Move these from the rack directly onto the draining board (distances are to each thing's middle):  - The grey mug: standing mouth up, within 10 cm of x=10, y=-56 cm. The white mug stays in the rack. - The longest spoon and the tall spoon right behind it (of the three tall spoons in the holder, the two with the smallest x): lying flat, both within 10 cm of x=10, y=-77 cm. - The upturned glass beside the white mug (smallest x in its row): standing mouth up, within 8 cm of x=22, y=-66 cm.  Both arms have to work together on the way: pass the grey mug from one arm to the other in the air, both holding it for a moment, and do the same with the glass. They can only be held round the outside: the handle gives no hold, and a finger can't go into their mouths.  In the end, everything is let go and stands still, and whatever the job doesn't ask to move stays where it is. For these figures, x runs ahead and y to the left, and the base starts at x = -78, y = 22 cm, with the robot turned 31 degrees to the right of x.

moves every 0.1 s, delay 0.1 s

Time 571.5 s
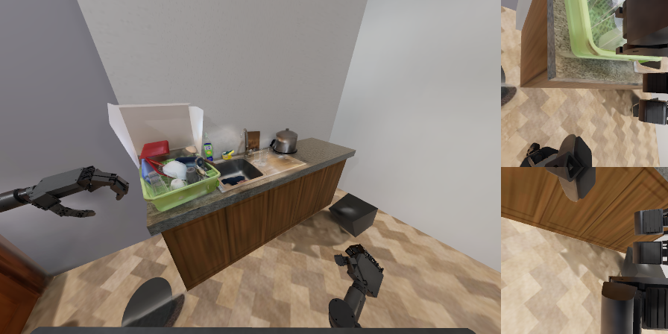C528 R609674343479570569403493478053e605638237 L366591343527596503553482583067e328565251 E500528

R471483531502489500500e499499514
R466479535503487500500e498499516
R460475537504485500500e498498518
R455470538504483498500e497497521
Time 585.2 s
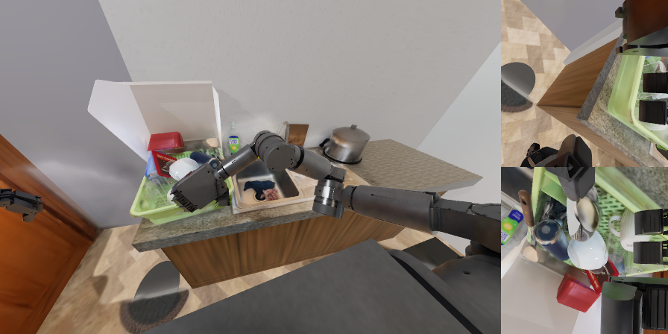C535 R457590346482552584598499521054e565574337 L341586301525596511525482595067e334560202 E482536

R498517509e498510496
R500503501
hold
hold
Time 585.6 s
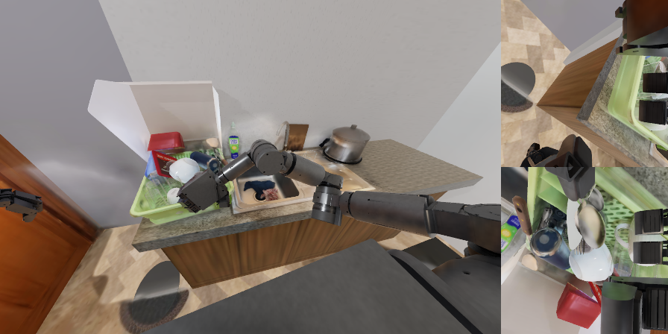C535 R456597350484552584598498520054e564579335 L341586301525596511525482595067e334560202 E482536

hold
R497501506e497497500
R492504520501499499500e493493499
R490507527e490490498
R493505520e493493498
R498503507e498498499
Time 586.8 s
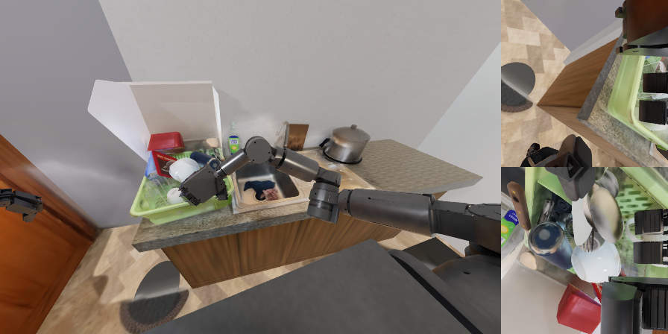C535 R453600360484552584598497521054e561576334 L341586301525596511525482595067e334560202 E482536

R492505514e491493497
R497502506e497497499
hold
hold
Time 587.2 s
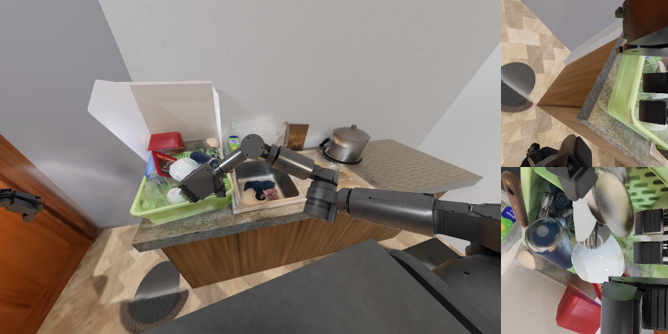C535 R451601364484551584598497521054e558573333 L341586301525596511525482595067e334560202 E482536

hold
hold
R500501501
hold
R500500501
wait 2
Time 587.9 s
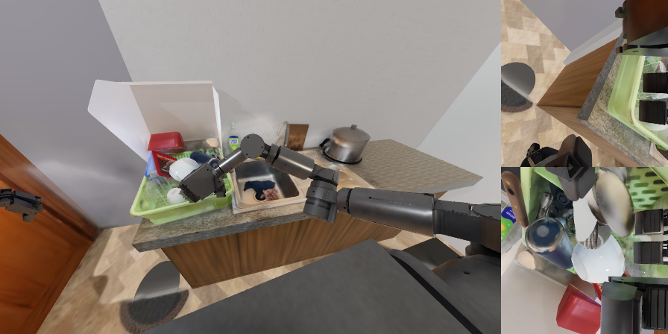C535 R451601364484552584598497521054e558573333 L341586301525596511525482595067e334560202 E482536

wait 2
R500500500500500501482
R500500500500500501482
R500501500500500500505
hold
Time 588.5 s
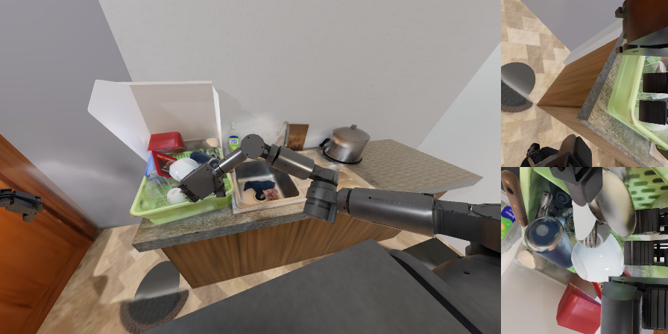C535 R450601364483551584598497521036e558574333 L341586301525596511525482595067e334560202 E482536

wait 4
R500497499
R500494499
R500493499500500500496
R500493498
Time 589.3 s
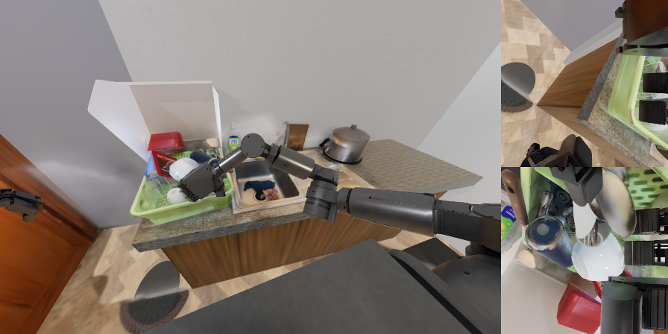C535 R450599364483552584598498521034e558573333 L341586301525596511525482595067e334560202 E482536

R500496499
hold
hold
hold
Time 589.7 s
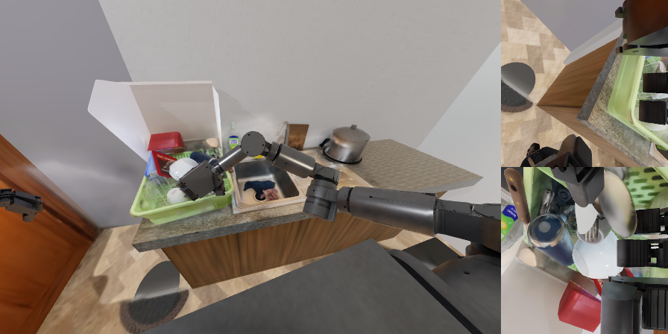C535 R450598364483551584598498521030e558572334 L341586301525596511525482595067e334560202 E482536

R500479499496501506500e504500502
R505431501487504520500e513502506
R514396504482506529500e518503508
R518413505487504524500e515502506
R510464503496502510500e507501503
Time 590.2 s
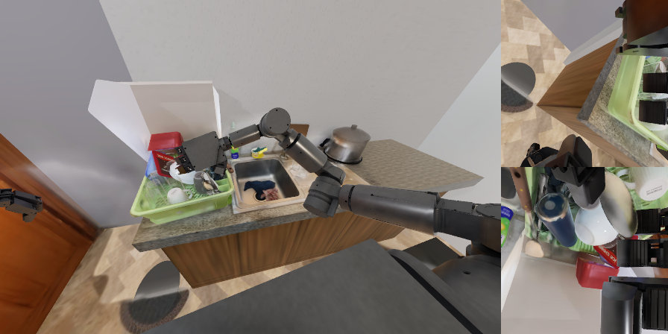C535 R454567364471560575595530513030e563573335 L341586301525596511525482595067e334560202 E482536

R502495501
hold
hold
hold
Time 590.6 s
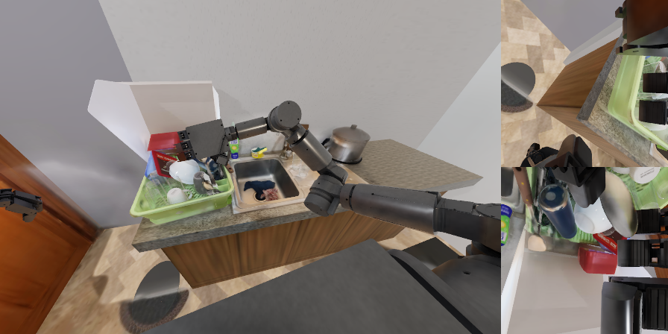C535 R455562364469560574593535511030e565574336 L341586301525596511525482595067e334560202 E482536

R508501509499502500500e504501501
R529505532497508499500e515506505
R558511560495515499500e530513508
R590516581493522498500e543518508
R620518591492529498500e554520506
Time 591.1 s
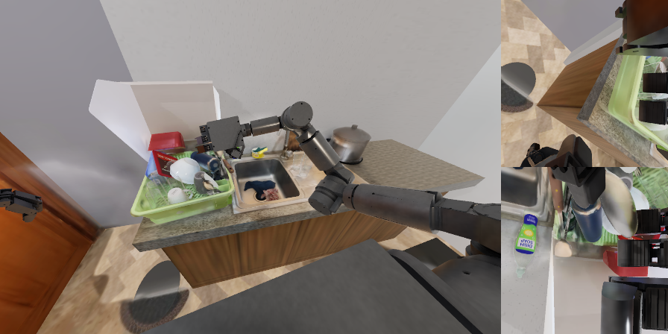C535 R473565383482565574594534493030e574577338 L341586301525596511525482595067e334560202 E482536

R646519589492534497500e562520502
R590512549496521498500e537510500
R597507537497521498500e538508497
R652506543495533497500e556509492
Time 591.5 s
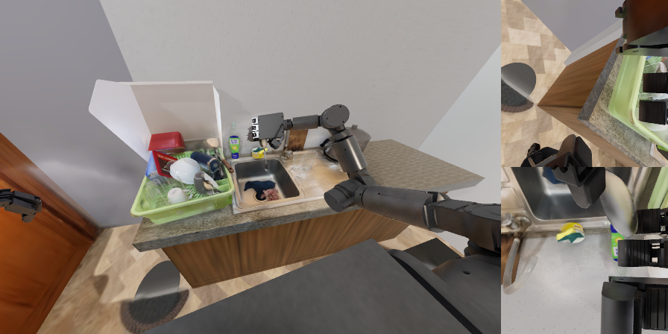C535 R523571413513572568584529454030e594584339 L341586301524596511525482595067e334560202 E482536

R602502527498522497500e537505494
R595498512499521498500e533503492
R634492506498530498500e546503486
R634486497500530497500e545499485
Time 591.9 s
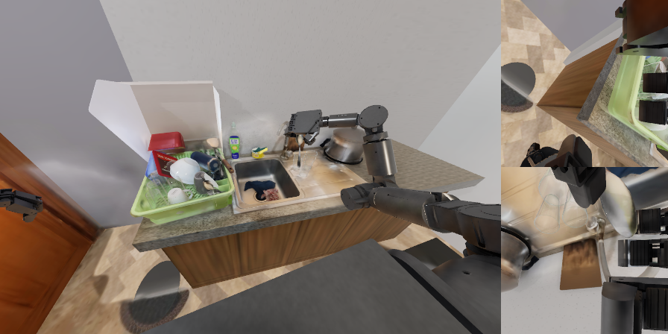C535 R574572423540575554560523423029e612586336 L341586301525596511525482595067e334560202 E482536

R598487490501523498500e533499487
R556491491501513499500e519498492
R520496496500504500500e507499497
R503499499
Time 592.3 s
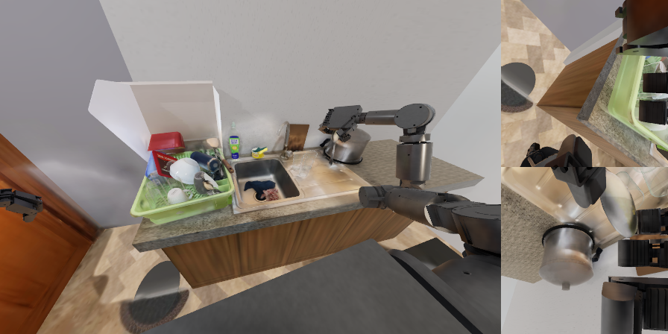C535 R611567421555573540536523410029e625586331 L341586302525596511525482595067e334560202 E482536

hold
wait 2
R504506501499502502500e500503498
R514521504495507510500e503510494
R527539507491514519500e506518487
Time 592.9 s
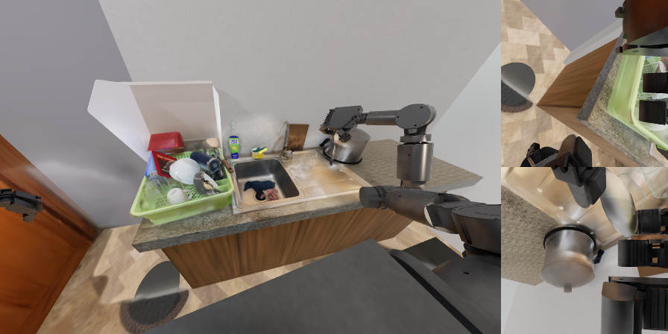C535 R612569421553576537533522408029e626587330 L341586301525596511525482595067e334560202 E482536

R541554507489520526500e509524481
R554566504488525531500e511527475
R566572498489529532500e512528471
R574572490491531531500e512526468
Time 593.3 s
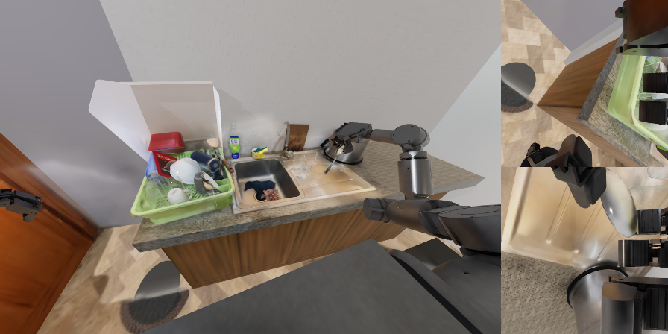C535 R631594423522597509493511401029e629597322 L341586301525596511525482595068e334560202 E482536

R578567483493532529500e513523468
R577557477496531525500e512518469
R569547474499527519500e510514472
R554533476500520513500e507510479
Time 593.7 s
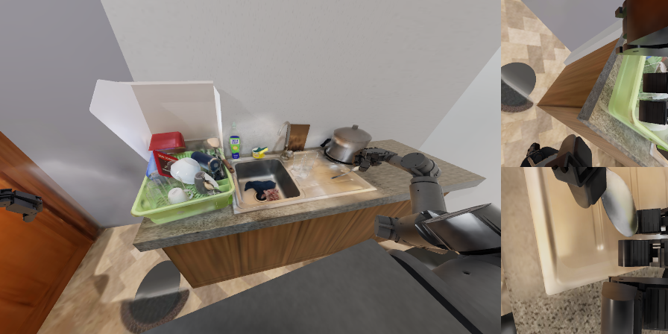C535 R664621415482598500448490415029e634606309 L341586301525596511525482595068e334560203 E482536

R533519484500512507500e505504488
R511507494500504502500e502501496
R502501499
hold
